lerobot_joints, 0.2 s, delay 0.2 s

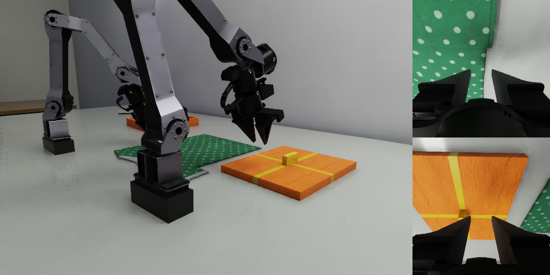R joints -8 78 39 -26 -2 -4, 290 -324 93, 43 -2 -90, 5 100 0, 33. L joints -43 96 44 -18 -17 -38, 267 103 37, 43 -3 -90, 6 100 -1, 33. Camera -298 -708 260, 70 68 -23, 70 -72 0
{"right_j1.pos": -7.9, "right_j2.pos": 77.6, "right_j3.pos": 38.6, "right_j4.pos": -26.2, "right_j5.pos": -2.3, "right_j6.pos": -4.4, "right_grip.pos": 38, "left_j1.pos": -43.3, "left_j2.pos": 96.0, "left_j3.pos": 43.6, "left_j4.pos": -17.6, "left_j5.pos": -16.6, "left_j6.pos": -37.9, "left_grip.pos": 37}

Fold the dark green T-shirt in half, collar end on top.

{"right_j1.pos": -7.9, "right_j2.pos": 77.6, "right_j3.pos": 38.6, "right_j4.pos": -26.2, "right_j5.pos": -2.3, "right_j6.pos": -4.5, "right_grip.pos": 39, "left_j1.pos": -41.9, "left_j2.pos": 99.7, "left_j3.pos": 42.3, "left_j4.pos": -11.9, "left_j5.pos": -15.9, "left_j6.pos": -35.0, "left_grip.pos": 34}
